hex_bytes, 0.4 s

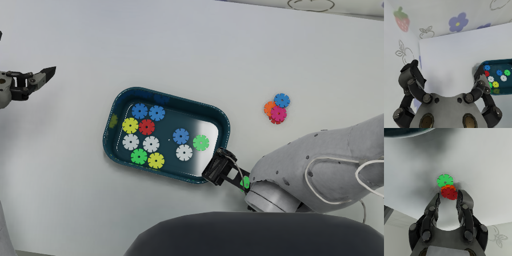R 145 1002 66, 1 100 5, 54 -5 84, 40. L -304 802 286, 25 57 78, 95 2 -32, 121. Camera 1020, 0 98 19, 100 0 0

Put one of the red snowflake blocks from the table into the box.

7ED80D80C7FA7F27FED32800800800800800800000
